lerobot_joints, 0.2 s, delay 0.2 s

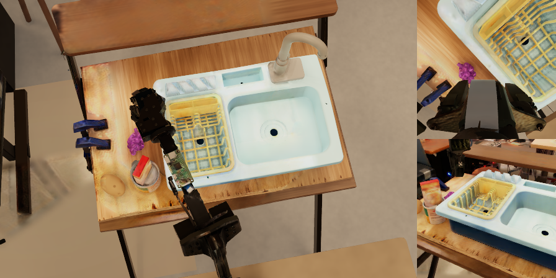R joints 16 22 -25 -1 89 56, 390 105 138, 0 -1 -100, -65 -76 0, 50. Camera 0 51 1253, 30 -5 -95, -16 -99 0
{"j1.pos": 16.1, "j2.pos": 22.4, "j3.pos": -24.5, "j4.pos": -1.2, "j5.pos": 89.2, "j6.pos": 56.3, "grip.pos": 99}

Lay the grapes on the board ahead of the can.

{"j1.pos": 14.3, "j2.pos": 20.1, "j3.pos": -24.2, "j4.pos": -0.7, "j5.pos": 90.6, "j6.pos": 54.8, "grip.pos": 100}
